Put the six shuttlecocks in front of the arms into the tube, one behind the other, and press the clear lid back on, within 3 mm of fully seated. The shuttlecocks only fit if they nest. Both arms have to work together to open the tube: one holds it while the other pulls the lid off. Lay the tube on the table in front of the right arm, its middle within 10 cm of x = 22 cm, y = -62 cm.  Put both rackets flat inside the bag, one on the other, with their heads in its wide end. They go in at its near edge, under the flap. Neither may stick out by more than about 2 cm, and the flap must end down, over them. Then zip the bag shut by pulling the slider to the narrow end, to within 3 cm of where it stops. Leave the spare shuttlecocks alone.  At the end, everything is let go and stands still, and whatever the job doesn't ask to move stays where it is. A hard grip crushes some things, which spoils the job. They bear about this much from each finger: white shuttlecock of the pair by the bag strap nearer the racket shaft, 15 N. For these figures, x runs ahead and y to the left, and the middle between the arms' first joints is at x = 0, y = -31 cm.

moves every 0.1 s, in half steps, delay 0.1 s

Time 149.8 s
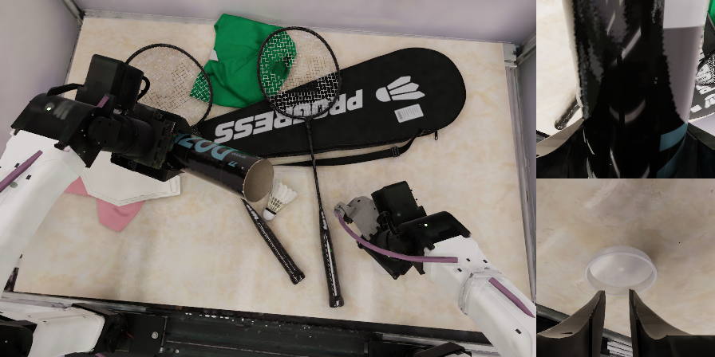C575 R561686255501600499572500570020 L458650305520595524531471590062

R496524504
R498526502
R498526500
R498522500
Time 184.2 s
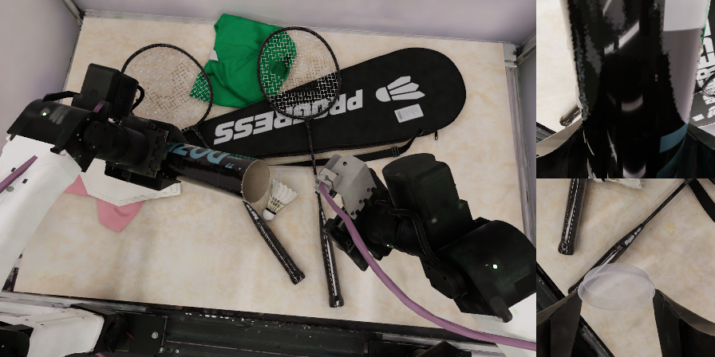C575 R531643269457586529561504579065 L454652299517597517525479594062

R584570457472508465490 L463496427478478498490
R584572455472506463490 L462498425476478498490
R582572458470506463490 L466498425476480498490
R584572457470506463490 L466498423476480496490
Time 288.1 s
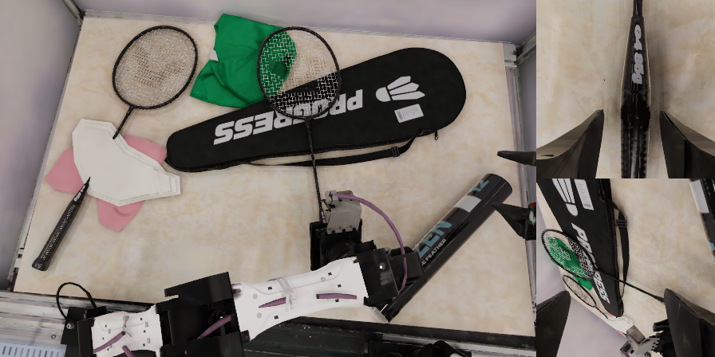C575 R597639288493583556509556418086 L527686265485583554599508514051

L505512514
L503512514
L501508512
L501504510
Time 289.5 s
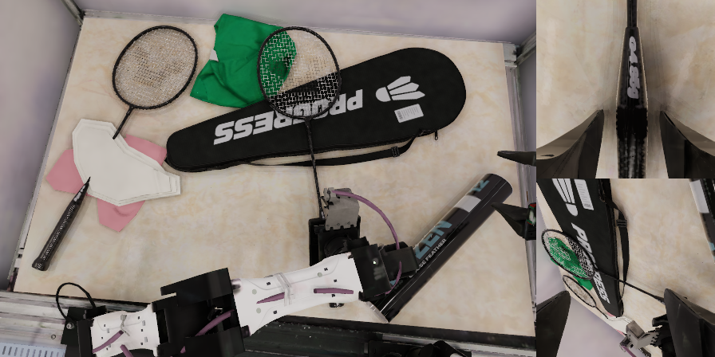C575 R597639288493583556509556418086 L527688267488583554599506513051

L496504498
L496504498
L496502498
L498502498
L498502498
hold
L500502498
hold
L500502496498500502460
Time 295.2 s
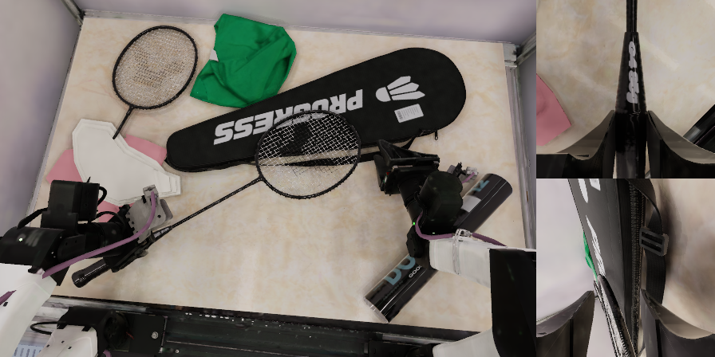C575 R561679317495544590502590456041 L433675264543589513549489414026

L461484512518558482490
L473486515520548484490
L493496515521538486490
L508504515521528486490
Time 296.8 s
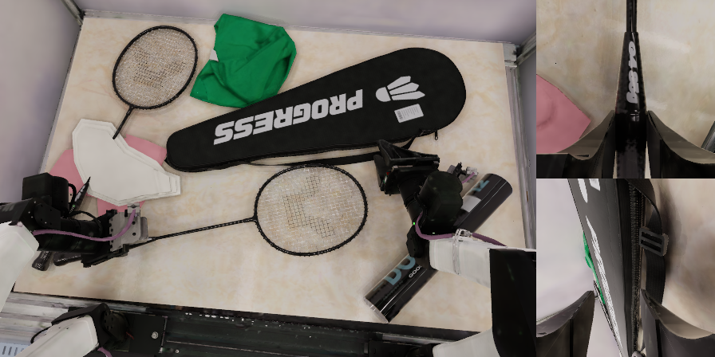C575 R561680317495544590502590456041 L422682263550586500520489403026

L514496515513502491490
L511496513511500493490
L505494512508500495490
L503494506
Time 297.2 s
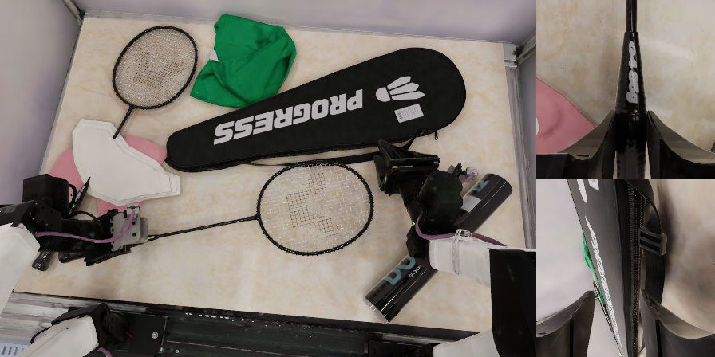C575 R561680317495544589502590456041 L424682265554584504519492402026

hold
hold
hold
hold
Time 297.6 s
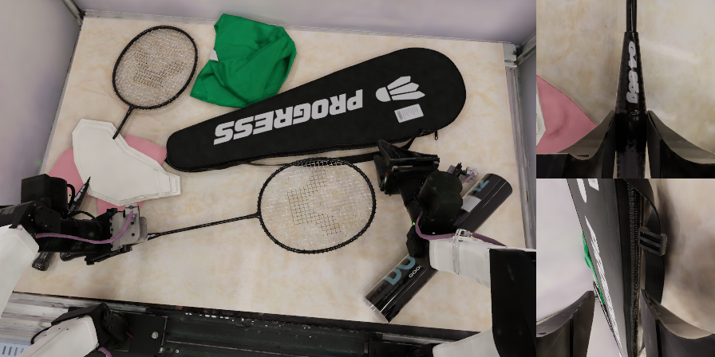C575 R561680316495544589502590456041 L425681266555584505519494402026

hold
R500508520
R499516534
R498520544
R497516549
R496508543
R498502538
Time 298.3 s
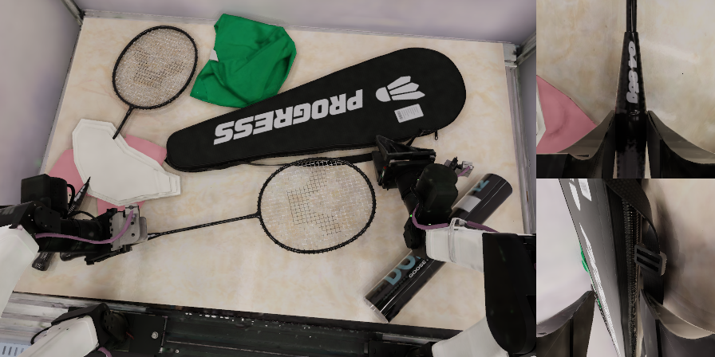C575 R561682321495545589503589455041 L425681266555584505519494402026

R499504530
R501508526
R498510524
R499510528
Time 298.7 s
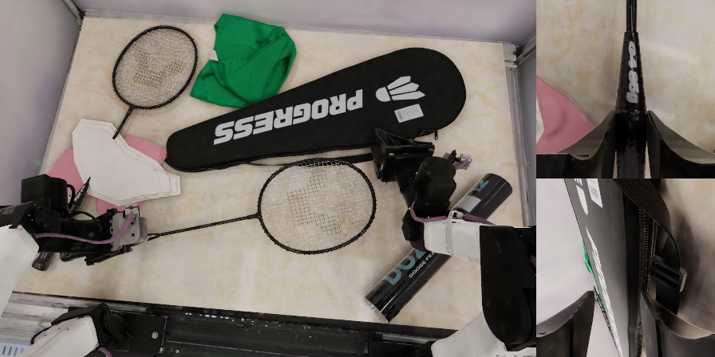C575 R560682324494544590503590456041 L425681265555583505519493402026

R499510528
R499510526
R500510520
R501508514
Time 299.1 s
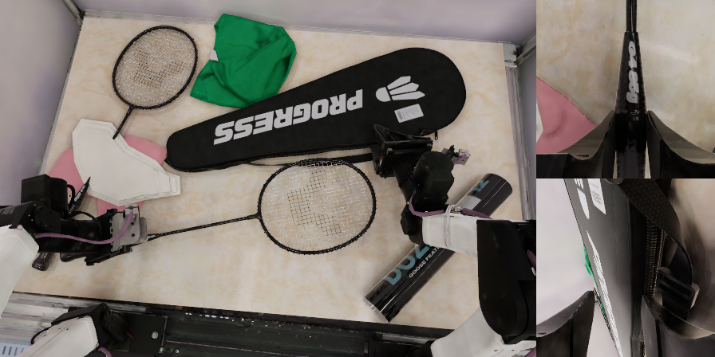C575 R560683327494544590503590456041 L425681265555583505519493402026

R501506512
R501506512
R501506512
R501506512
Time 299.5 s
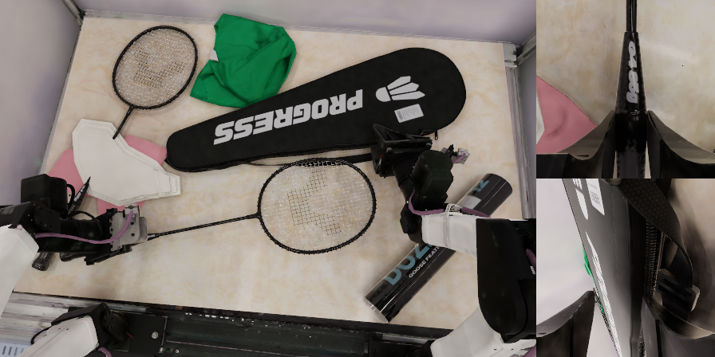C575 R560683327494544590503590456041 L425681265555583505519493402026

R501504510
R500504504
hold
hold
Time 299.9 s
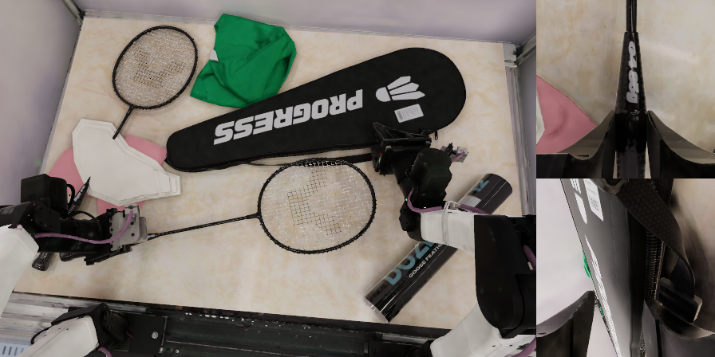C575 R560684329495544589503590456041 L425681265555584505519493402026

hold
R500498502502500500460
R500498502502500500460
R500498502502500500473
R502504496
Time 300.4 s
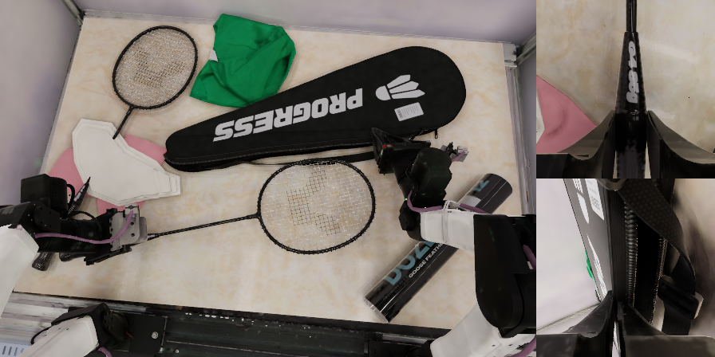C575 R560683329495543590502590457002 L424681265555584505519493402026

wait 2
R500496498
R500490498
R500484498
R500478498
R500476498490500499499
R500476500480500498499
R500474502472500497499
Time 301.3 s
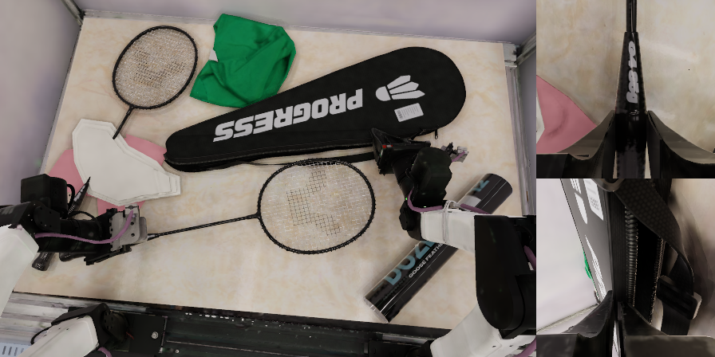C575 R560683329495546589502589454002 L424681265554584505519493402026

R500474502468500497499
R500474502468500497499
R500474502468500497499
R500474500468500497499
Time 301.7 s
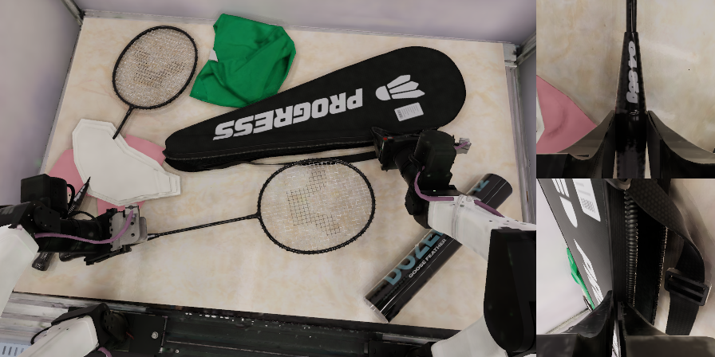C575 R560683329496560580503580440002 L424681265554584505519493402026

R500472500468500497499
R500470500472500497499 L519506494502494504490
R500470498474500497499 L535510490505490506490
R500470498480500498499 L543514486505488508490
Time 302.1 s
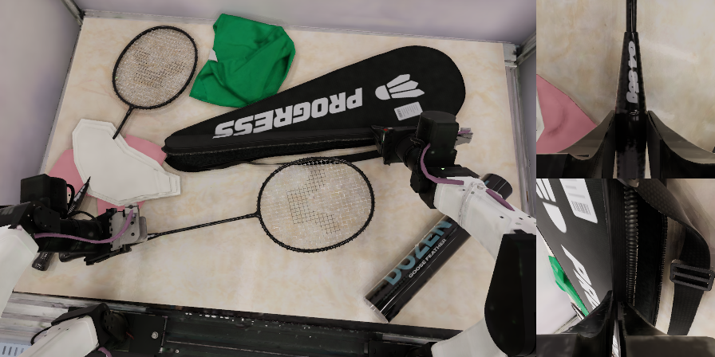C575 R560682330496573568504568427002 L425681265554584506520494402026

R500474498486500499499 L535516486503490506490
R500478498488500499499 L525518493501486506490
R500482498490500501499 L520520496500486504490
R500484498490500501499 L522520496503488506490
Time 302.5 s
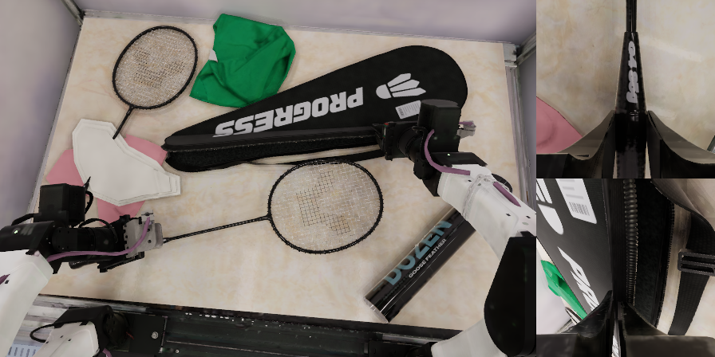C575 R560680330497578562505562422002 L431682263551586508523496403026

R498486498490500501499 L520518496504488504490
R498490498490500503499 L518516500504488504490
R498492498490500503499 L516516500504490504490
R496494498490498503499 L518516502504490504490
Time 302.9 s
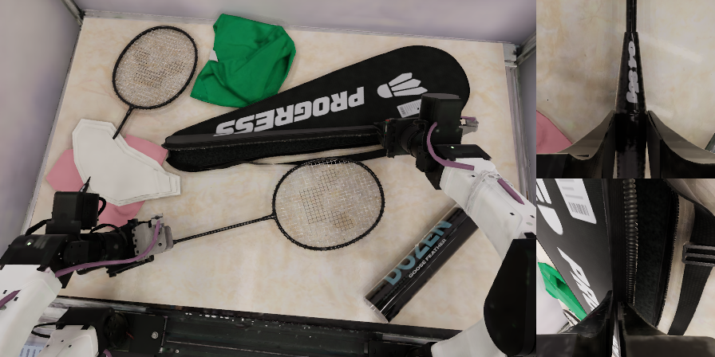C575 R560679330498581559505559420002 L434683261549587510526497404026

R496494498490498503499 L516516502504492504490
R496494498492500503499 L510514503504492502490
R496494496 L505512508504494502490
R496494496 L501510508504496502490
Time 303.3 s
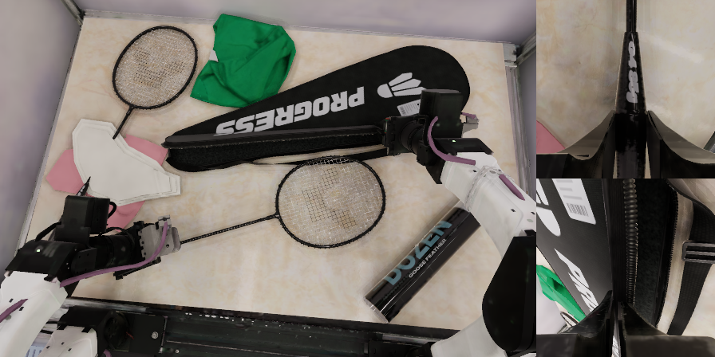C575 R560679330499583556505556418002 L436683260547587512529497404026

R496496496 L501510508
R496496498 L503510506
R496496498 L503510506
R498496500 L503508506
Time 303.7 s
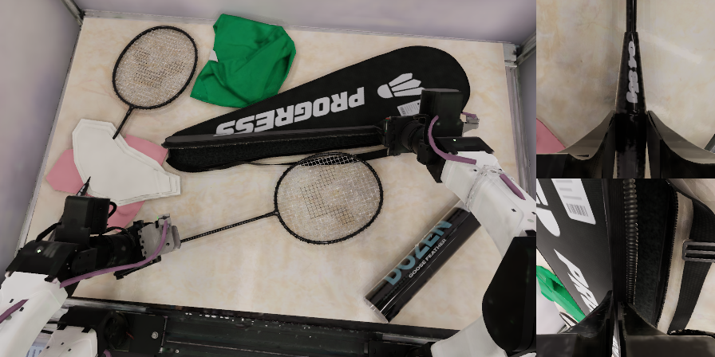C575 R560679330499583555505555417002 L436684260547587512530497405026

R498496500 L501504506
R498496500 L501502506
R498496502
R498496502
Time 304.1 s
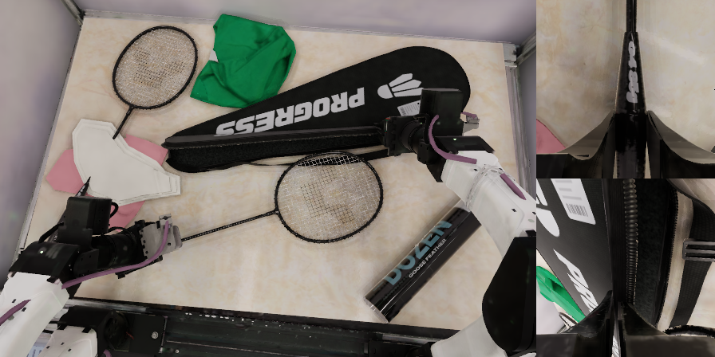C575 R560679330499584555505555417002 L436685261547587514530499405026

R498496502
R498496502
R498496502
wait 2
R498496502 L515498511500496500490
L528498523500494500490
L542496538502490500490
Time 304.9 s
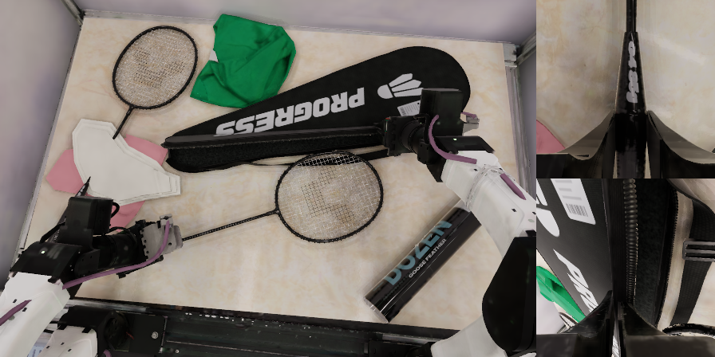C575 R560679330499584555505555417002 L437685261547587514530499405026

L543492552504486500490
L543486568508482499490
L544480580510480499490
L541480584510482499490
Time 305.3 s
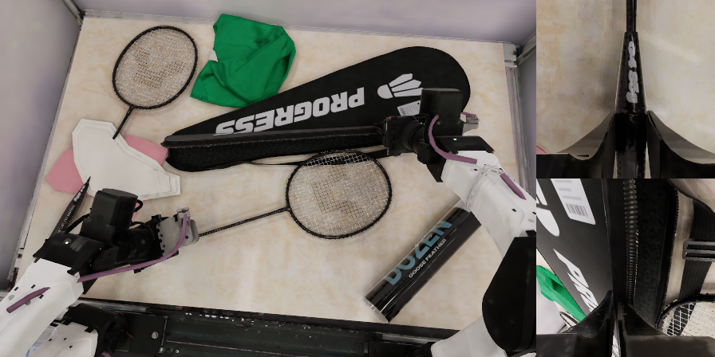C575 R560679330498584555505555417002 L443686264546588512532496405026

L539480585510484499490
L537482587512484499490
L537482585512486499490
L539484585512488499490
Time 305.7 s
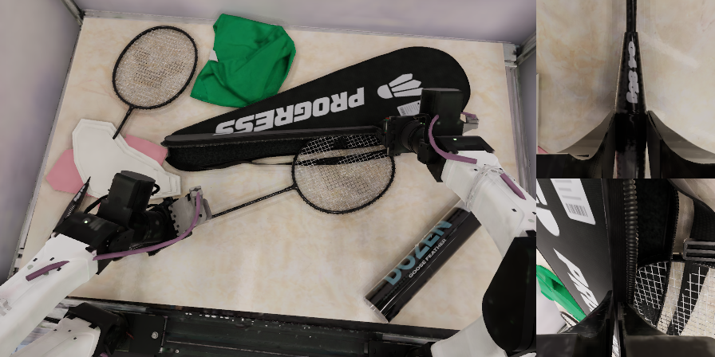C575 R560678330498584555505555417002 L448686272544589514537497407026

L541484584510490499490
L543484584510490499490
L542484582510490499490
L544486578510490499490
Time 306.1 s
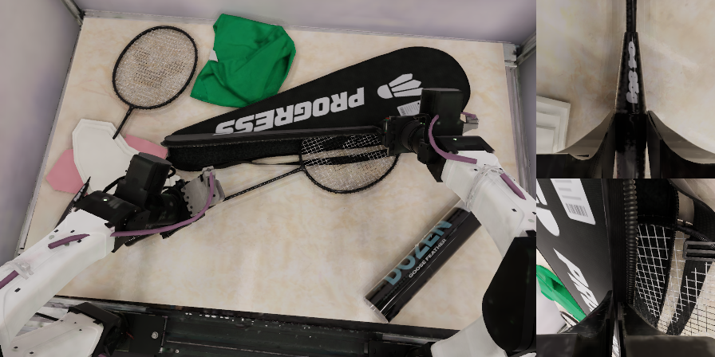C575 R560678330498584555505555417002 L454686281543589516540497408026

L546486576510490499490
L552486573510490499490
L556486573508490499490
L559486570508490499490
